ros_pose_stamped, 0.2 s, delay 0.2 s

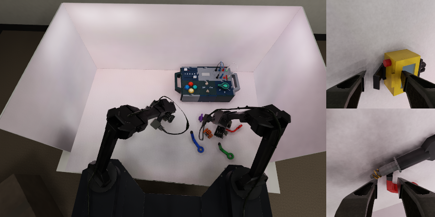R 280 -318 19, -4 -53 -84, 89 -41 22, 26. L 357 92 34, 20 37 -91, 46 78 42, 48. Camera -13 37 922, 42 2 -91, 4 -100 -1
right_pose: {position: {x: 0.2799, y: -0.3181, z: 0.0194}, orientation: {x: 0.823, y: 0.495, z: -0.159, w: 0.229}}
right_gripper: {position: 0.0265}
left_pose: {position: {x: 0.3574, y: 0.0923, z: 0.0339}, orientation: {x: 0.253, y: 0.943, z: 0.211, w: 0.052}}
left_gripper: {position: 0.0480}

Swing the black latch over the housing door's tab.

right_pose: {position: {x: 0.2799, y: -0.3181, z: 0.0194}, orientation: {x: 0.822, y: 0.496, z: -0.160, w: 0.229}}
right_gripper: {position: 0.0255}
left_pose: {position: {x: 0.3653, y: 0.0979, z: 0.0373}, orientation: {x: 0.251, y: 0.945, z: 0.204, w: 0.055}}
left_gripper: {position: 0.0270}
